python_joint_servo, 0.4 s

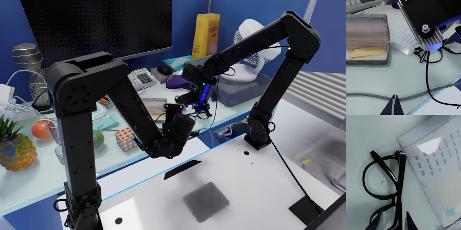R joints 33 78 40 -35 14 -51, 247 -199 47, 36 -6 -93, 92 -15 37, 24. L joints -81 100 31 37 -46 -24, 174 -45 68, 79 -48 -39, -52 -85 -1, 0. Camera -308 239 535, 69 -41 -59, -51 -86 0
right.servo_j([0.573, 1.361, 0.694, -0.609, 0.243, -0.891])
right.gripper.move(0.024)
left.servo_j([-1.418, 1.753, 0.539, 0.645, -0.807, -0.417])
left.gripper.move(0.000)

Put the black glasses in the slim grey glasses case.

right.servo_j([0.548, 1.422, 0.666, -0.510, 0.235, -0.924])
right.gripper.move(0.025)
left.servo_j([-1.418, 1.751, 0.540, 0.645, -0.807, -0.421])
